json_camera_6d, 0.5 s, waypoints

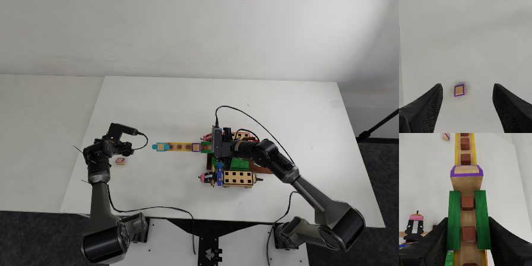R 49 53 799, -60 -1 80, 2 -100 1, 42. L -320 45 880, -6 -6 100, 95 29 8, 60. Camera 996, -1 -48 -88
{"right": {"position": [0.049, 0.053, 0.799], "rotation": [-0.797, -0.026, -0.604, 0.024, -1.000, 0.012], "gripper": 0.042}, "left": {"position": [-0.320, 0.045, 0.880], "rotation": [0.296, -0.954, -0.042, 0.953, 0.293, 0.076], "gripper": 0.060}}

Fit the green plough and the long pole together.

{"right": {"position": [-0.067, 0.068, 0.810], "rotation": [-0.764, -0.042, -0.644, -0.129, -0.968, 0.217], "gripper": 0.000}, "left": {"position": [-0.376, 0.092, 0.949], "rotation": [0.045, -0.974, 0.223, 0.998, 0.054, 0.032], "gripper": 0.060}}
